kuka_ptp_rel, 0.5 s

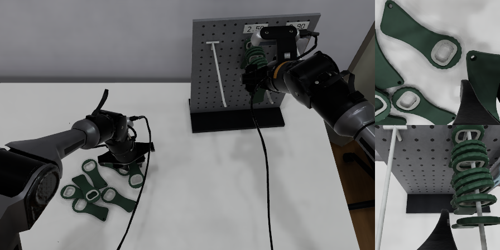R joints 24 98 -89 -19 45 28, 461 -159 329, 67 5 -74, 8 -100 0, 67. L joints -19 120 -74 -3 43 -30, 373 164 66, 3 -9 -100, 23 -97 10, 31. Camera 7 23 844, 53 -1 -84, -1 -100 1

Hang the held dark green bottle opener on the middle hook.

R: PTP_REL {A1 5.72, A2 -13.73, A3 18.33, A4 6.98, A5 -0.37, A6 24.14}
R: GRIP(67.5)
L: PTP_REL {A1 -9.38, A2 -6.60, A3 9.67, A4 -8.58, A5 -10.41, A6 -41.92}
L: GRIP(17.2)
